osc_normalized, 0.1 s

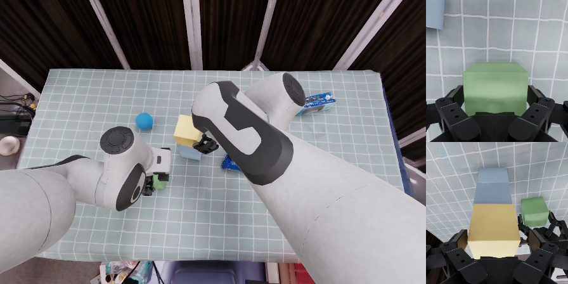R 509 42 204, 4 57 -82, -99 11 2, 85. L 401 195 50, 0 0 -100, -100 -8 0, 83. Camera 236 -17 842, 36 3 -93, 9 -100 1

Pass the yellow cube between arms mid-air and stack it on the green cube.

[-0.004, -0.004, 0.000, 0.000, 0.000, 0.000, -0.91, 0.007, -0.003, 0.069, 0.000, 0.000, 0.000, -1.00]
